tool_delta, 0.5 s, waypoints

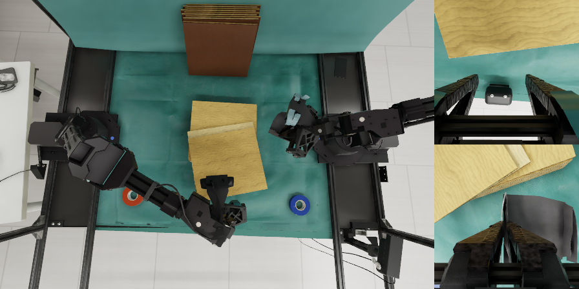R 225 650 147, -47 88 8, 37 12 92, 3. L 21 687 -85, 1 99 14, 100 -2 7, 57. Camera 794, 2 98 17, 100 -2 0

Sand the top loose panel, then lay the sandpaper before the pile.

R499498502499499499497 L501522534505497487501
